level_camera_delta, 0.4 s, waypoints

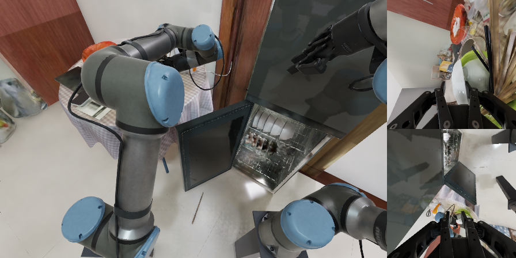R 276 267 440, -35 80 49, -48 30 -82, 32. L -189 464 710, -95 33 0, 32 93 18, 53. Camera 1273, 0 78 63, 100 0 0

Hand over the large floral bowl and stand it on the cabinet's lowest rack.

R500500500500500500501 L479488504491497500493
